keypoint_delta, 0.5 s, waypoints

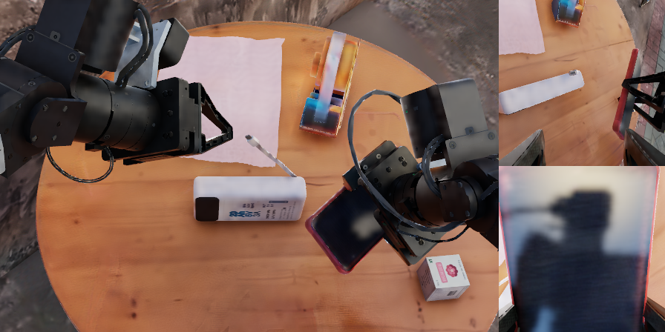R 186 590 362, -20 87 44, 63 46 -63, 76. L -17 486 378, 64 67 37, 77 -59 -25, 54. Camera 707, 6 82 57, 100 -7 0

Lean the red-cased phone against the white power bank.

R475475487513478510436462560 L507507496520477452547481475
